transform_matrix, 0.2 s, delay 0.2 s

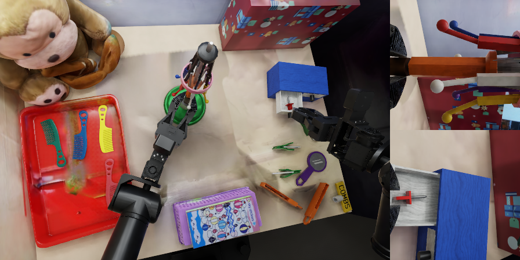R 451 -339 101, 61 -6 -79, -9 -100 0, 17. L 535 18 92, 83 -55 -5, -55 -84 0, 22. Camera 325 142 731, 16 -19 -97, -15 -97 17
right matrix: 0.789 -0.090 0.608 0.451 -0.071 -0.996 -0.055 -0.339 0.610 0.001 -0.792 0.101; gripper: 0.017
left matrix: 0.044 -0.550 0.834 0.535 -0.028 -0.835 -0.549 0.018 0.999 0.001 -0.052 0.092; gripper: 0.022

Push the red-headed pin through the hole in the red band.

right matrix: 0.850 -0.089 0.519 0.466 -0.077 -0.996 -0.043 -0.340 0.521 -0.004 -0.854 0.078
left matrix: 0.047 -0.547 0.836 0.534 -0.030 -0.837 -0.546 0.017 0.998 0.001 -0.056 0.090; gripper: 0.040
